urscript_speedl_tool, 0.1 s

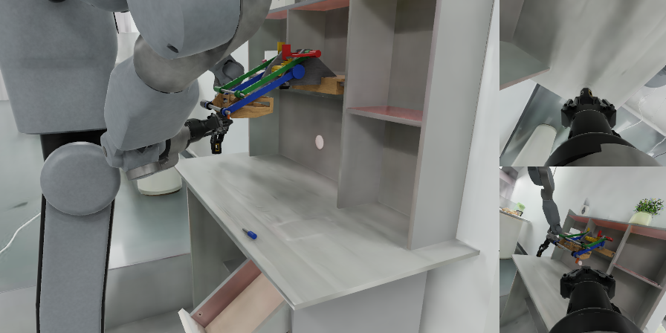R -47 147 873, 53 1 85, 79 -37 -49, 0. L -138 352 1475, -22 97 12, -51 -1 -86, 38. Camera 410, 0 28 96, 100 0 0

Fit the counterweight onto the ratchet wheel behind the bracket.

speedl(in_tool([0.000, 0.000, 0.000, 0.00, 0.00, 0.00]), a=5) # right
rq_move(255) # right
speedl(in_tool([-0.001, 0.073, -0.099, 0.02, 0.40, -0.05]), a=5) # left
rq_move(255) # left
